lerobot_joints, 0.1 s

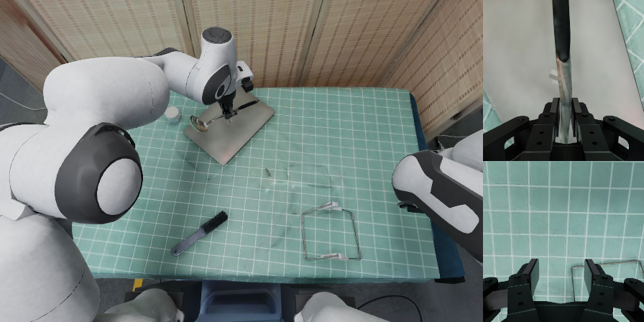R joints -17 -18 -14 -158 -7 140 23, 326 -442 182, -1 0 -100, -100 6 1, 44. L joints 1 36 -20 -101 16 133 -11, 631 56 101, -1 0 -100, -87 -49 1, 12. Camera 139 -15 874, 37 2 -93, 2 -100 -1
{"right_j1.pos": -17.0, "right_j2.pos": -18.4, "right_j3.pos": -14.3, "right_j4.pos": -157.9, "right_j5.pos": -7.0, "right_j6.pos": 139.5, "right_j7.pos": 23.3, "right_grip.pos": 52, "left_j1.pos": 0.8, "left_j2.pos": 35.7, "left_j3.pos": -20.2, "left_j4.pos": -100.7, "left_j5.pos": 15.8, "left_j6.pos": 133.1, "left_j7.pos": -10.8, "left_grip.pos": 14}

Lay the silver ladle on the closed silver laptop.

{"right_j1.pos": -17.0, "right_j2.pos": -18.4, "right_j3.pos": -14.3, "right_j4.pos": -157.9, "right_j5.pos": -7.0, "right_j6.pos": 139.5, "right_j7.pos": 23.3, "right_grip.pos": 52, "left_j1.pos": 0.2, "left_j2.pos": 38.0, "left_j3.pos": -19.3, "left_j4.pos": -99.9, "left_j5.pos": 16.7, "left_j6.pos": 134.9, "left_j7.pos": -11.0, "left_grip.pos": 0}
